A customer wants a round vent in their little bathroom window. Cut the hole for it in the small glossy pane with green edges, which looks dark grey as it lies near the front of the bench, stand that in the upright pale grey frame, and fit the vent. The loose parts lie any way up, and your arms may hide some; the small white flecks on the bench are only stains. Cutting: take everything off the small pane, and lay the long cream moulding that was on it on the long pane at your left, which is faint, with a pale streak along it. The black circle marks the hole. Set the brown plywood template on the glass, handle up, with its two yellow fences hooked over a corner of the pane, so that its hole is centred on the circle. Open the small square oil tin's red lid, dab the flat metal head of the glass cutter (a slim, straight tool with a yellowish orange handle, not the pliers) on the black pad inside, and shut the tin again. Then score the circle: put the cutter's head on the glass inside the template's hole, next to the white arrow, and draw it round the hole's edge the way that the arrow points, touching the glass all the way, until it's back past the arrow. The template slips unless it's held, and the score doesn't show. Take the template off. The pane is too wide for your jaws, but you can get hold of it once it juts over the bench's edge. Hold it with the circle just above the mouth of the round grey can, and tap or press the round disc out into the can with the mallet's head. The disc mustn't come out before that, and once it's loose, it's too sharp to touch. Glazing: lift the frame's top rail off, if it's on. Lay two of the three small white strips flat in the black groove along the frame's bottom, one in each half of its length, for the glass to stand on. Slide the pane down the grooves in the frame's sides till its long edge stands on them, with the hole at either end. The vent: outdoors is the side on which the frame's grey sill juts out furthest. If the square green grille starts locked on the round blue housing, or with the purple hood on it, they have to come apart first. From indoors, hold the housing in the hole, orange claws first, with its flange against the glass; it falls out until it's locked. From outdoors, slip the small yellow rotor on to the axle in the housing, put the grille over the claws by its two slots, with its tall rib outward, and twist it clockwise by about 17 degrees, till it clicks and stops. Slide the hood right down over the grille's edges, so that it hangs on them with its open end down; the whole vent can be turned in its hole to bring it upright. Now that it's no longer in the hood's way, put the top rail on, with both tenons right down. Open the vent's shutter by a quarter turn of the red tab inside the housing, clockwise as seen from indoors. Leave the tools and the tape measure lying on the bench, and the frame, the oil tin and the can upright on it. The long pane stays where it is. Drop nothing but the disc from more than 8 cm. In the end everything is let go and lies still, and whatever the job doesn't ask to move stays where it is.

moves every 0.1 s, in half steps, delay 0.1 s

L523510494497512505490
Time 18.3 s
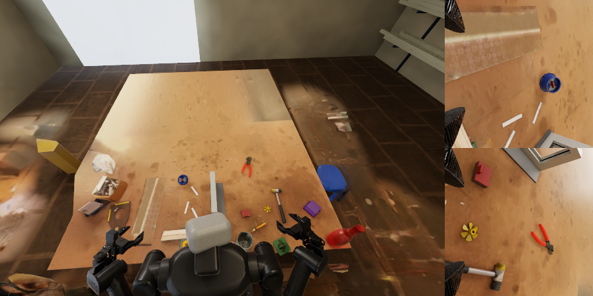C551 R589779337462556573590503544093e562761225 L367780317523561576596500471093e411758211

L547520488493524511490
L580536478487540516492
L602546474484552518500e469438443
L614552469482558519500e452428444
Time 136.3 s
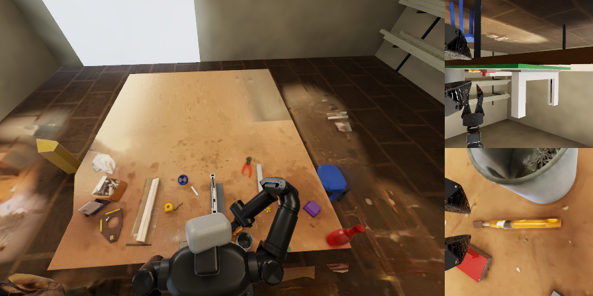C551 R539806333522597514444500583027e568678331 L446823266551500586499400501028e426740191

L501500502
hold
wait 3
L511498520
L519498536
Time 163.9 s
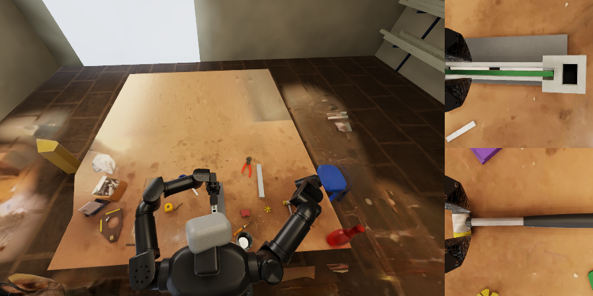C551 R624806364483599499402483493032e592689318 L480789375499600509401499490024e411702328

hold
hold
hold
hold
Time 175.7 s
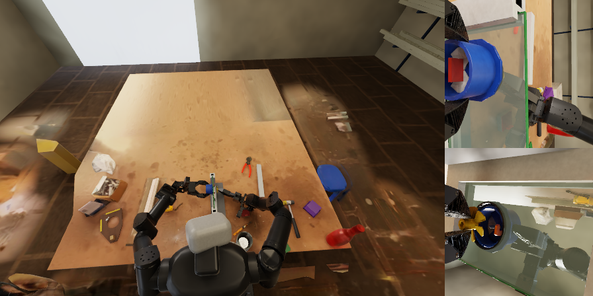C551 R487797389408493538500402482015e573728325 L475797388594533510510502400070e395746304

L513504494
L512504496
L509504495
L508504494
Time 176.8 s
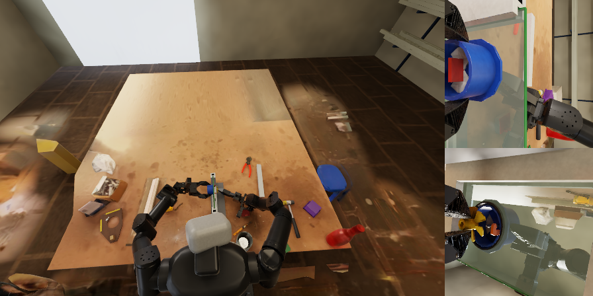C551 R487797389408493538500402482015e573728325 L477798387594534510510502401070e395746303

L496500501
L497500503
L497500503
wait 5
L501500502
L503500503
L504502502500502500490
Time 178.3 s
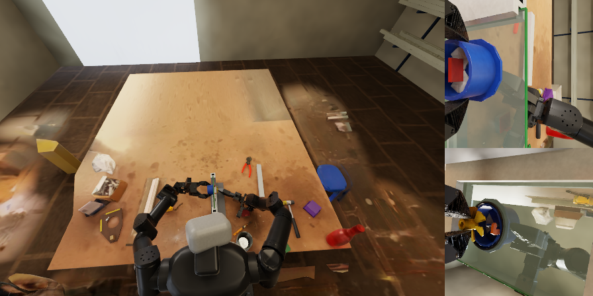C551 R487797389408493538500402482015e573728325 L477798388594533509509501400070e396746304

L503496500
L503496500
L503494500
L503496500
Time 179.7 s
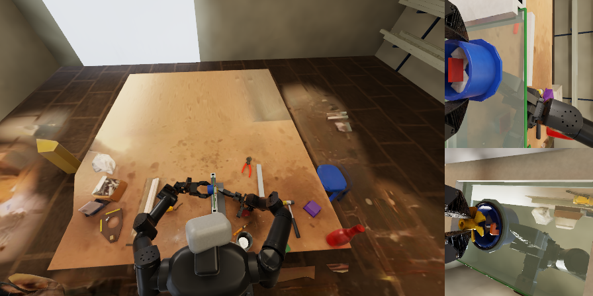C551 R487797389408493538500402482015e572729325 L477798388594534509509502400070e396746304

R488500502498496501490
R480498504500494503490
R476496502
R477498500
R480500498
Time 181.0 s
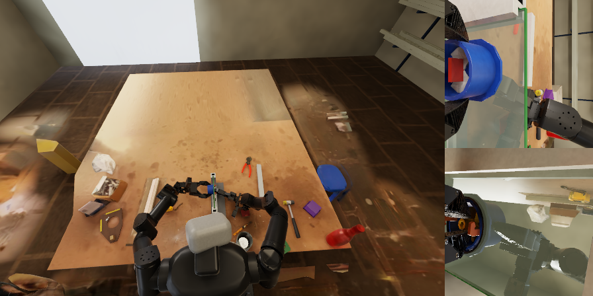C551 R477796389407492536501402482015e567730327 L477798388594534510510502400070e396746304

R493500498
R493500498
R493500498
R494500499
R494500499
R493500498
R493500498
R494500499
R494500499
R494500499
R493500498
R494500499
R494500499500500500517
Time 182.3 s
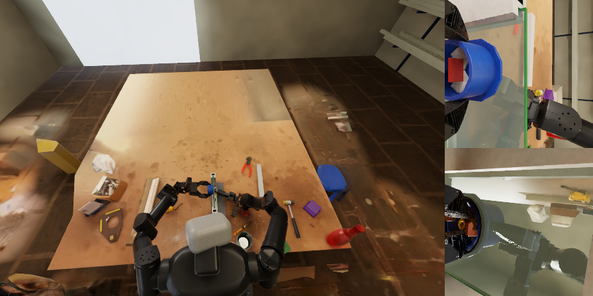C551 R477796389407492536501402482015e567730327 L477798388594534510510502400070e396746304

R494500499500500500517
R493498498500498500513
R493500495500498500505
R493500495
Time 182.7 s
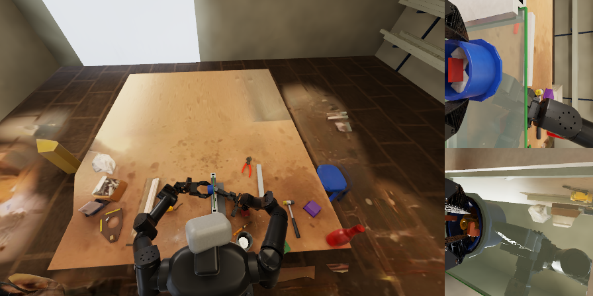C551 R477796389407492536501402482027e567730327 L477798388594534509509502400070e396746304

R493500495
R495500494
R505502496
R515502496
R533502499
R551502505
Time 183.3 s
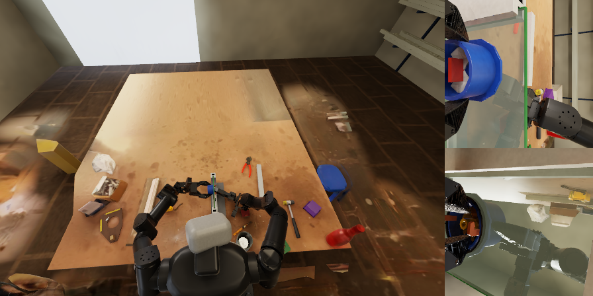C551 R478796388407492535502401483029e569729326 L477798388594534509509502400070e396746304

R570504507499502493500
R581502504500504490500
R569502490498506481500
R551504474493506472500
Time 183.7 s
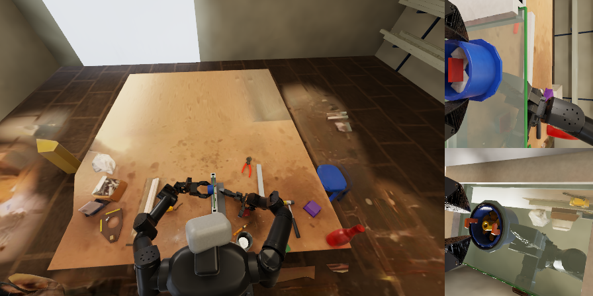C551 R492798387407501537493401484030e577724324 L477798388594534509509502400070e396746304

R540496467493504472500
R541494472494504474500
R557500456490508459500
R573504441487512446500
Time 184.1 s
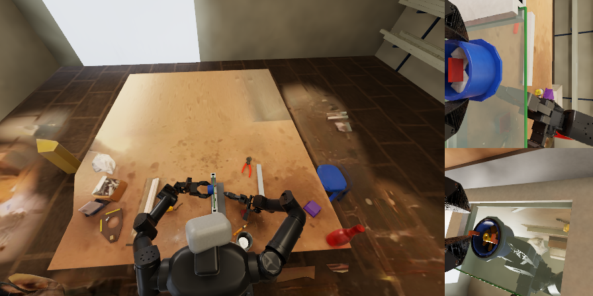C551 R501801379413528539466406492030e591711317 L477798388594534509509502400070e396746304

R579494433487512446500e592422410
R578492431487512446500e581444400
R564490448491514461500
R544488459495512475500
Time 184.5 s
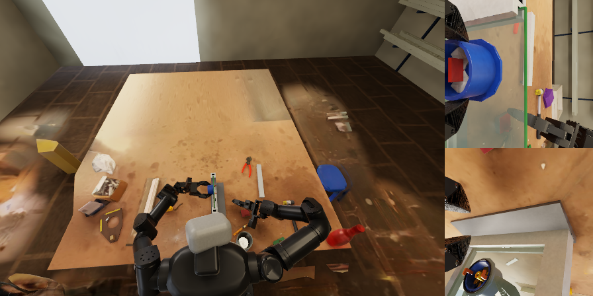C551 R517802365434563542433426505030e606699302 L477798388594534509509502400070e396746304

R545498463495512475500
R544500462494512474500
R544498462494512477500
R545498461495512478500
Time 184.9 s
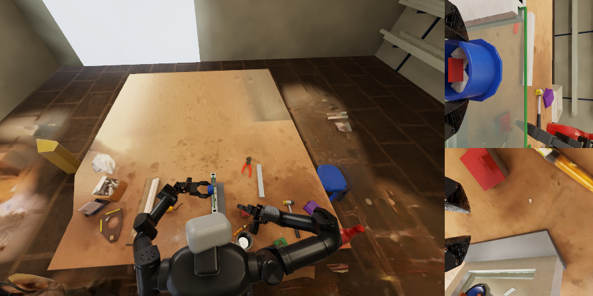C551 R527803356452577543420442514030e613699289 L477798388594534509509502400070e396746304

R545500461494514477500
R542500460494514477500
R542500460496514480500
R544502459496516483500
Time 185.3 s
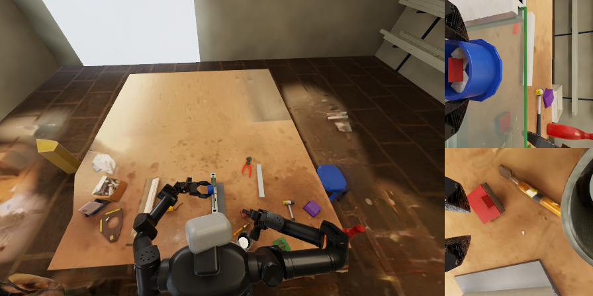C551 R538804347472586543412459524030e616705274 L477798388594534509509502400070e396746304

R544502459496516483500
R545502461496516480500
R565506440495526475500
R584508419494534471500
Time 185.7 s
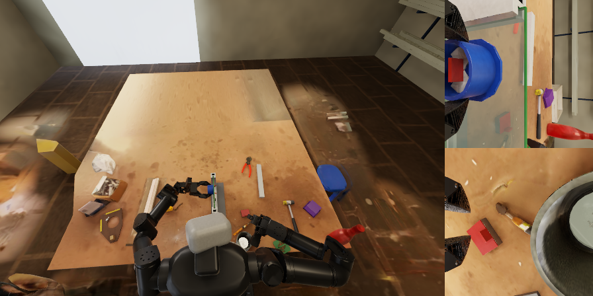C551 R550805338494590543411476538030e616713259 L477798388594534509509502400070e396746304

R588514405494540474500
R591514406495544475500
R589518397492548481500
R589516400494552487500e456514392
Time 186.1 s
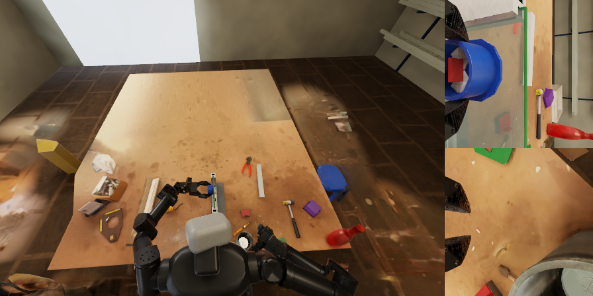C551 R570807320525589538424493565030e611717239 L477798388594534509509502400070e396746304

R588516403496554488500e447512391
R588516405498556488500
R567514427499544493500
R549514442496532495500
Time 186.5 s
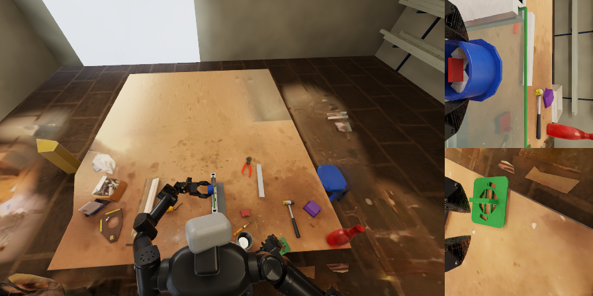C551 R587809302543587524452499588030e603718222 L477798388594534509509502400070e396746304

R526506471499516496500
R508504488
R502504496
R500504497
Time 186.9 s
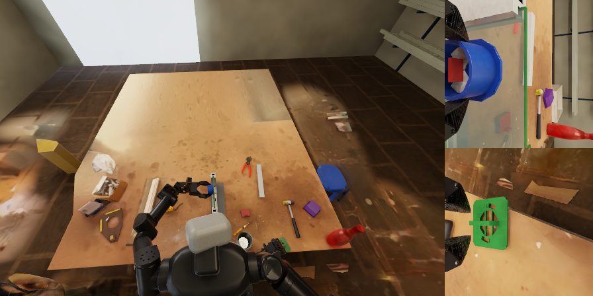C551 R590809299546586521458500591030e600718218 L477798388594534509509502400070e396746304

hold
hold
hold
hold
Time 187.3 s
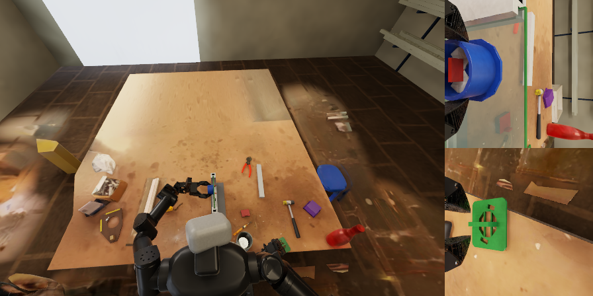C551 R591810299546586521458500591030e600719218 L477798388594534509509502400070e396746304

hold
R507516502
R512532506500502503500
R514540504
R513538507
R509532505
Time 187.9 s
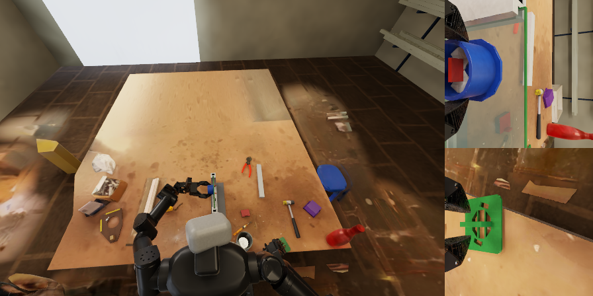C551 R593817300545587521459500591030e599722219 L477798388594534509509502400070e396746304

R508524504
R505520503
R505518503
R503510503500500500470
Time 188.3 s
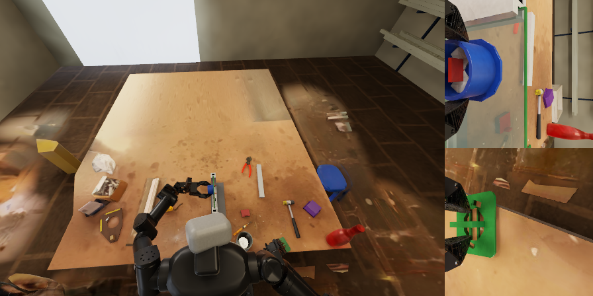C551 R595821301545587520459500591030e599724220 L477798388594534509509502400070e396746304

R500504500500500500470
R500502500500500500480
R500500500500500500493
R500500500500500500493
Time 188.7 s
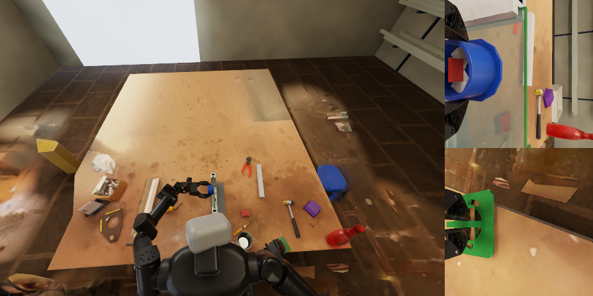C551 R595822301545587521459500591008e600724221 L477798388594534509509502400070e396746304

R500500500500500500493
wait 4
R500480500
R499458498
R481436515498500507493
R464428532497502515493
R441426564499500527493
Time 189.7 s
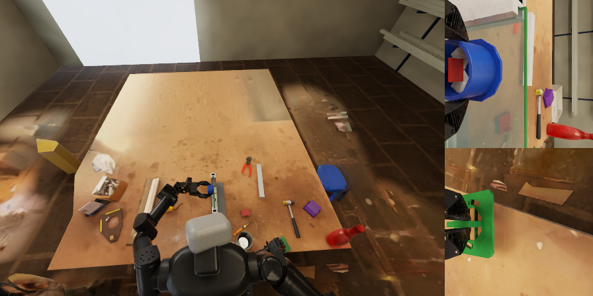C551 R591811303540590518461499592008e602721224 L477798388594534509509502400070e396746304

R422434579497500534493
R416432594499502534493
R413436596501502536493
R410448599499502537493
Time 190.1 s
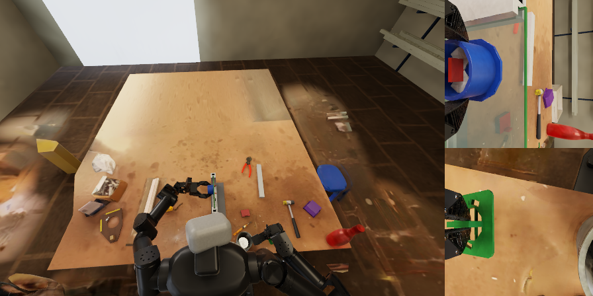C551 R573800317515598512464494593008e607725238 L477798388594534509509502400070e396746304

R410458599499502537493
R408470596497502538493
R405480595497502541493e514494615
R405486595497502541493e503500608
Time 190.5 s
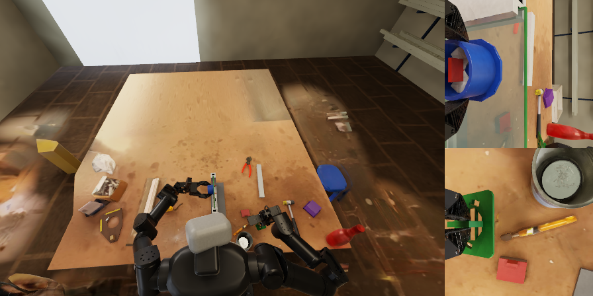C551 R552795336484598508469487594008e609732259 L477798388594534509509502400070e396746304

R409488592495502538493
R404494591494504541493
R401498594496504542493
R399502592496502542493
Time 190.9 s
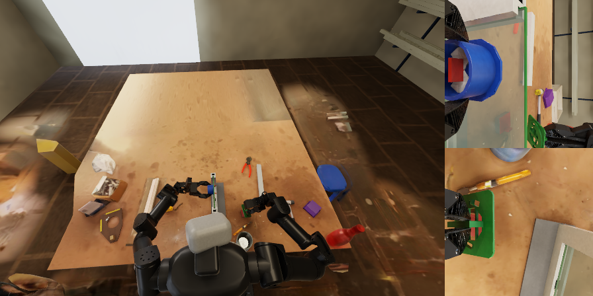C551 R533794354456590504476484596008e603740276 L477798388594534509509502400070e396746304

R401502591494502541493
R401504591498502542493
R401504591501502543493
R403506587503502544493
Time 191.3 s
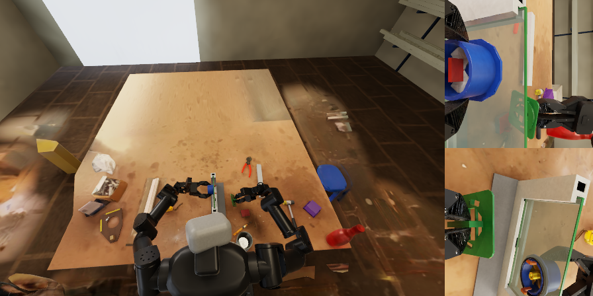C551 R512795372431572504483478596008e587752289 L477798388594534509509502400070e396746304

R403504587505502545493
R412506576505502537493
R421504567505502532493
R441500538502502519493
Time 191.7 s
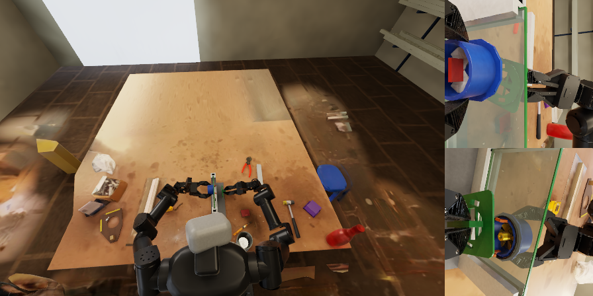C551 R493796388414550508491469595008e572758299 L477798388594534509509502400070e396746304

R459500513499500506493
R480496504
R493498501e489506499
Re493506495
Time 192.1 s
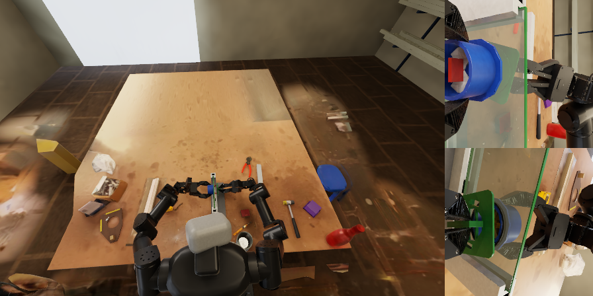C551 R487797389413548507491469595008e566758302 L477798388594534509509502400070e396746304

hold
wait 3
R499500498
R493500498
R490500498
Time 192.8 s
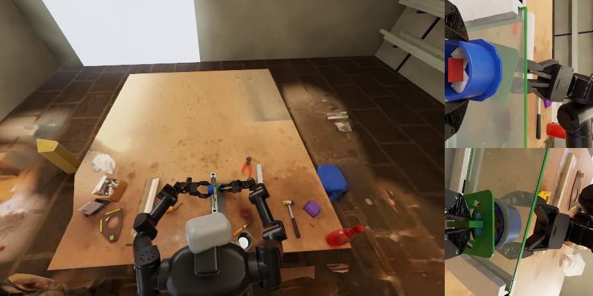C551 R487797389412548507491470595008e565759302 L477798388594534509509502400070e396746304

R487500497
R487500497
R486500499
R486500499
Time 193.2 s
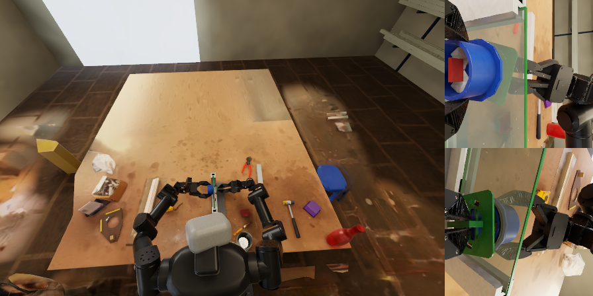C551 R485796389412548508492469595008e565759302 L477798388594534509509502400070e396746304

R483500498
R489500499
R493500498
hold
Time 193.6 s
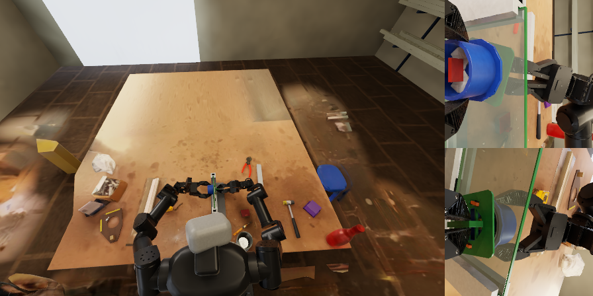C551 R484797389412547507492470595008e564759302 L477798388594534509509502400070e396746304

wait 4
R493500501
R490500500
R493500501494500499493
R497500500489500499493
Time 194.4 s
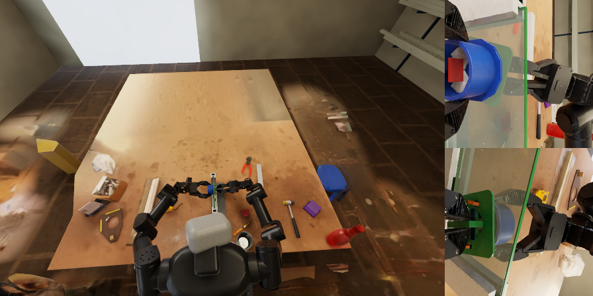C551 R483797389413548507492471595008e563759303 L477798388594534509509502400070e396746304

R497500500484500500493
R497498500482500500493
R498496501482500500493
R498498501482500500493
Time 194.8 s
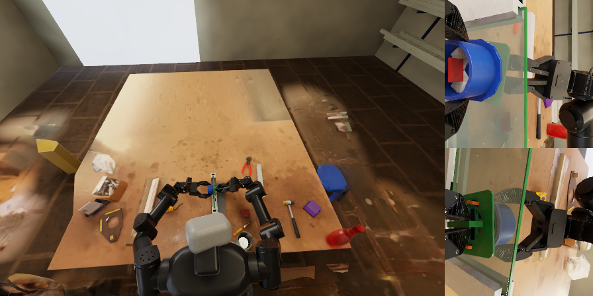C551 R483797389413549501492483598008e562758305 L477798388594534509509502400070e396746304

R497500500482500500493
R497500500482498500493
R497500500480498498493
R497498500480500498493
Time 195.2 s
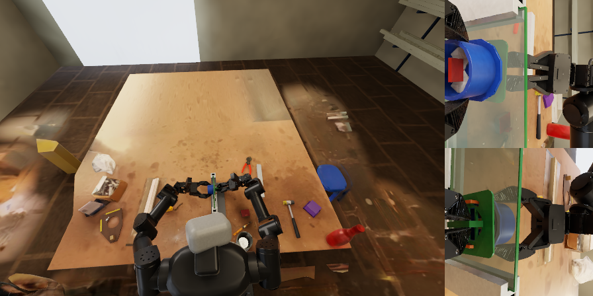C551 R483797389414550494491497600008e560755309 L477798388594534509509502400070e396746304

R498498501484500500493e501482520
R497500500486500499493e501482520
R497502500492500499493
hold
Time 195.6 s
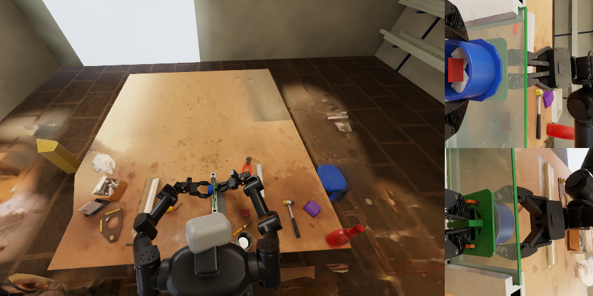C551 R483796389414550489491506599008e559753313 L477798388594534509509502400070e396746304

hold
hold
hold
R497500500500500500520 L500500500500500500520
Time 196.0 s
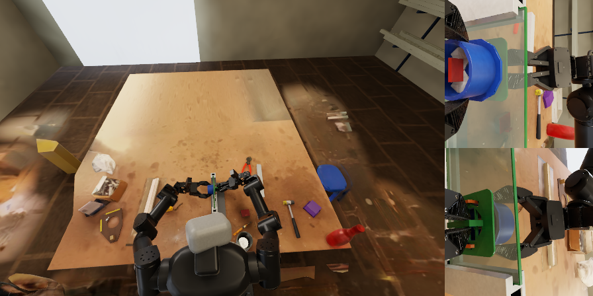C551 R483796389414550489491506599008e559752313 L477798388594534509509502400070e396746304

R497500500500500500520 L500500500500500500520
R500500500500500500517 L500500500498500501517
R501500502500500500507 L494504502498500501507
L494502502
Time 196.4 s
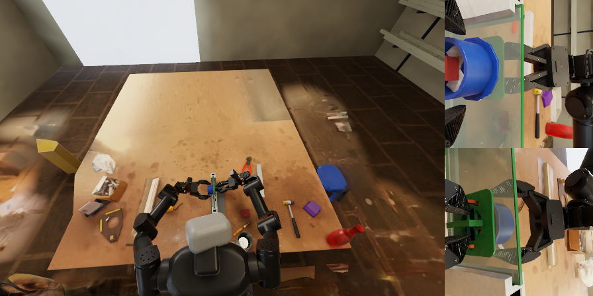C551 R482797389414550489491507599027e559752313 L478798388594533509509501400090e396746304

L496502501
hold
hold
R520488502 L484496500
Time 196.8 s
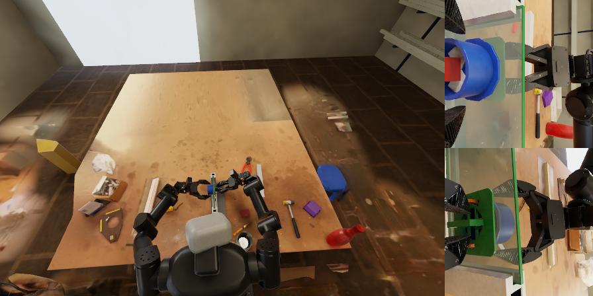C551 R482797389414550489491506599027e560752313 L478798388594533509509501400090e395746304

R541476503 L470490498
R582472506502500493540 L449482498
R607474501506496488540 L437478495
R621492494511494478540 L443480497
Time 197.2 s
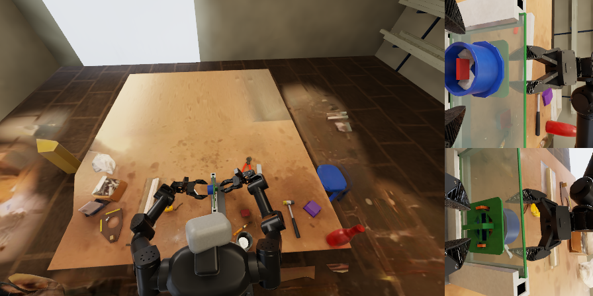C551 R497792389416554488489506599055e567750312 L469795387594534508509501400090e391744302

R624510484513492471537 L458484496
R626520478513490469526 L482492497
R628522476513490469515 L493498498
R628520476513490469505e574464471
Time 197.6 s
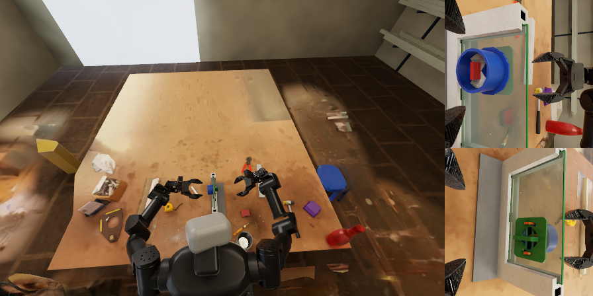C551 R522794385430571489482498598092e581745307 L464793387594534509509501400090e388743301

R628520473513490469500e573458469
R628520473513490469500
R626520475513490469500
R626520475512490467500
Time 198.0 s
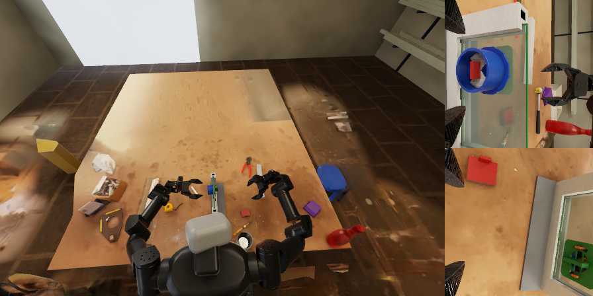C551 R549798380449586492474493596092e594738301 L464793386594534509509501400090e388743301

R628518476512490467500
R628518476513490469500
R629518475513490469500
R629518475512490470500
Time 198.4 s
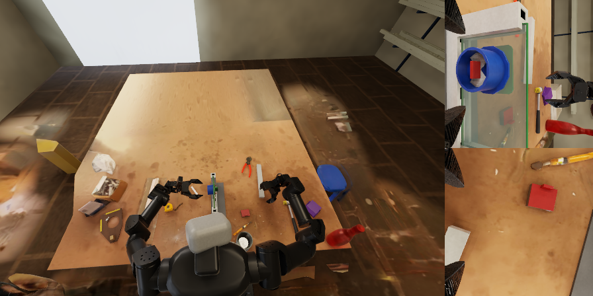C551 R575801376471596498464490593092e603730293 L464793386594534509509501400090e388743301

R629516475512490470500
R632518475513492469500
R631516474513492469500
R628516471510490468500
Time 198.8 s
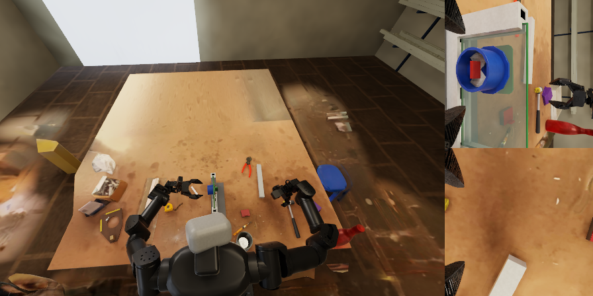C551 R601805372492599508455490589092e610721286 L464793386594534509509501400090e388743301

R628516471510490468500
R629516472512490467500
R630518469512490467500
R626520468510490468500
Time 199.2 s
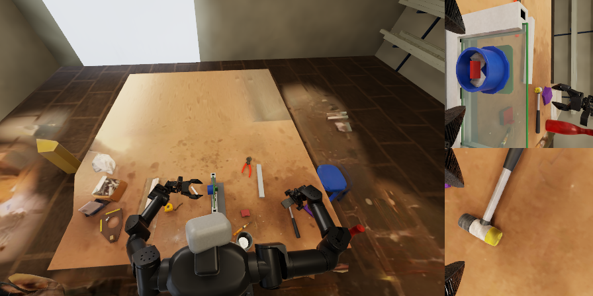C551 R627807368514597519446491584092e614711280 L464793386594534509509501400090e388743301

R627520463508490468500
R624518466509490470500
R623518467509490470500
R596516469505492475500
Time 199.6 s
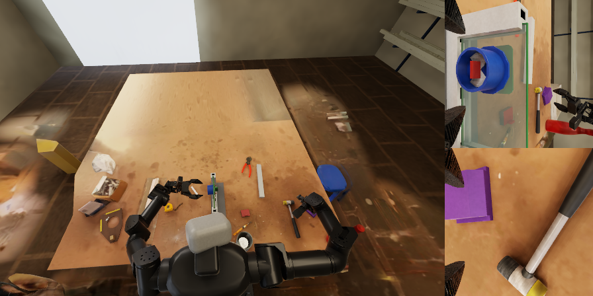C551 R653810364533590530439496579092e616703277 L464793386594534509509501400090e388743301

R568512476503496482500
R536506487501498492500
R512502493
hold
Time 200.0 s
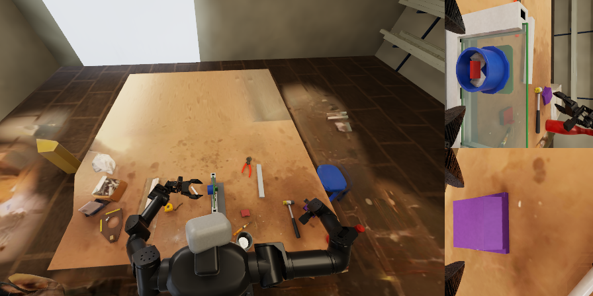C551 R661812361538587532437500578092e616702276 L464793386594534509509501400090e388743301

hold
hold
R508514504
R515530509
R513536513
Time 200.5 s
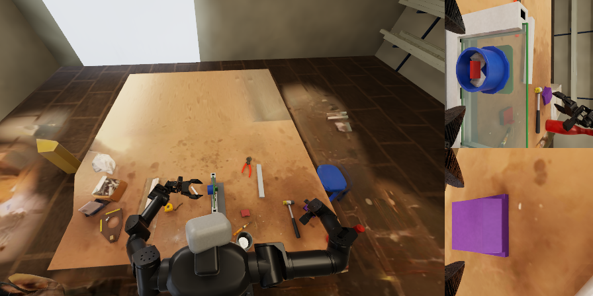C551 R663815361539587531436501577092e616706277 L464793386594534509509501400090e388743301

R514532517
R510524515
R506518513
R507512512
